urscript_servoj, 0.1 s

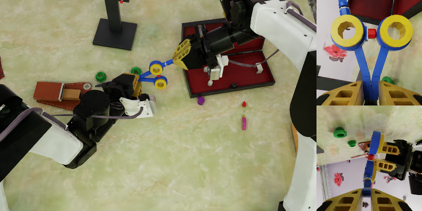R joints 13 124 100 -60 -60 110, 393 -71 139, -14 86 -50, -98 -3 21, 7. L joints -41 113 32 69 -7 63, 365 32 78, 83 -52 -22, -40 -26 -88, 16. Camera 2 3 707, 42 -4 -91, -2 -100 4
servoj([0.2224, 2.1664, 1.7529, -1.0544, -1.0508, 1.9255]) # right
rq_move(235) # right
servoj([-0.7137, 1.9680, 0.5542, 1.2019, -0.1240, 1.1028]) # left
rq_move(210) # left

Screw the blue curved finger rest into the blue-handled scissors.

servoj([0.2069, 2.2189, 1.8099, -1.1381, -1.0734, 1.9503]) # right
rq_move(255) # right
rq_move(255) # left
